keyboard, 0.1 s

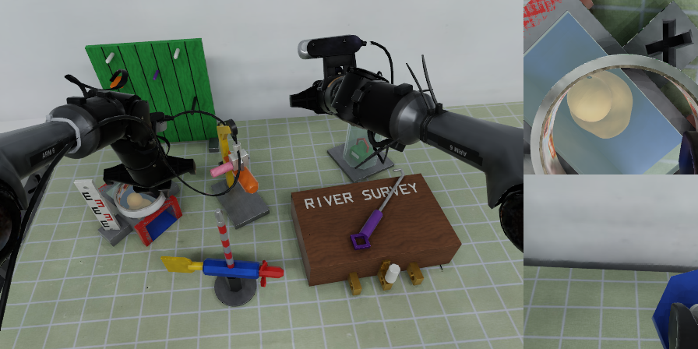R 97 424 564, -8 58 81, 100 0 10, 16. L -205 514 423, -2 97 22, 99 0 11, 8. Camera 588, -4 75 66, 100 5 0

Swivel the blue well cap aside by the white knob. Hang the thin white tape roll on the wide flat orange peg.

R> a1 w3 x16 L> x8
